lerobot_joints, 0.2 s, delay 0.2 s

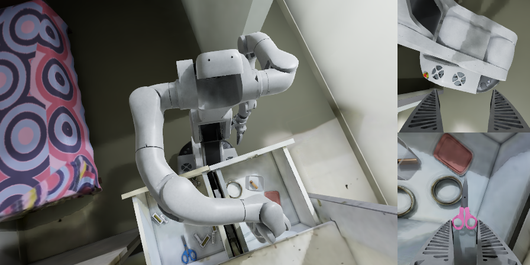R joints 20 1 -111 -85 35 -54 50, 286 112 112, 27 3 -96, 86 44 25, 54. L joints 155 -4 -4 -111 72 -6 -22, -214 184 -268, 37 -15 -92, -90 -31 -31, 119. Base. Camera 20 -102 1055, -23 3 -97, 14 99 0
{"right_j1.pos": 19.8, "right_j2.pos": 0.9, "right_j3.pos": -111.1, "right_j4.pos": -85.5, "right_j5.pos": 34.6, "right_j6.pos": -53.6, "right_j7.pos": 49.6, "right_grip.pos": 45, "left_j1.pos": 154.5, "left_j2.pos": -3.7, "left_j3.pos": -3.7, "left_j4.pos": -110.8, "left_j5.pos": 72.3, "left_j6.pos": -6.5, "left_j7.pos": -21.6, "left_grip.pos": 99, "forward.pos": 0.0, "left.pos": 0.0, "turn_left.pos": 0.0}

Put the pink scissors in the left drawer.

{"right_j1.pos": 13.8, "right_j2.pos": 2.3, "right_j3.pos": -110.8, "right_j4.pos": -80.6, "right_j5.pos": 32.8, "right_j6.pos": -54.9, "right_j7.pos": 47.3, "right_grip.pos": 12, "left_j1.pos": 154.5, "left_j2.pos": -3.7, "left_j3.pos": -3.7, "left_j4.pos": -110.8, "left_j5.pos": 72.3, "left_j6.pos": -6.5, "left_j7.pos": -21.6, "left_grip.pos": 99, "forward.pos": 0.0, "left.pos": -0.2, "turn_left.pos": 0.0}
